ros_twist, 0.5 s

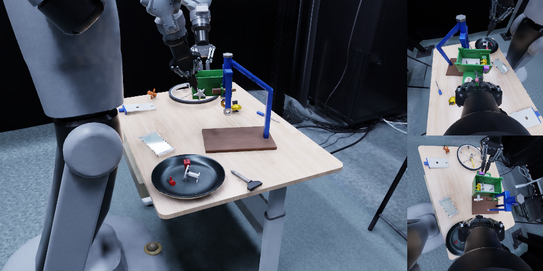R 328 24 224, 35 10 -93, 90 -29 31, 0. L 435 215 181, -12 -51 -85, -97 25 -1, 13. Camera -24 -905 628, 33 81 -49, 93 -38 -1

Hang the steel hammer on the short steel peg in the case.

right_twist: {linear: {x: 0.000, y: 0.000, z: 0.000}, angular: {x: 0.00, y: 0.00, z: 0.00}}
right_gripper: {position: 0.000}
left_twist: {linear: {x: 0.000, y: -0.001, z: -0.001}, angular: {x: 0.00, y: 0.00, z: 0.00}}
left_gripper: {position: 0.025}
